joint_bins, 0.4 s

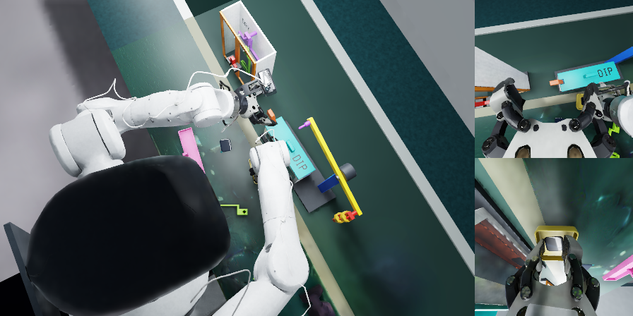R joints -19 -99 -9 -54 156 8 -72, 372 96 15, 0 0 -100, -98 20 0, 34. L joints 88 -58 -82 -126 62 16 -57, 457 250 206, 79 -11 -60, -14 -99 0, 120. Camera 187 -75 1213, 10 21 -97, 90 -45 0

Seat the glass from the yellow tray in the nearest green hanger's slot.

139 139 129 96 131 126 114 58 128 128 128 128 128 128 128 255
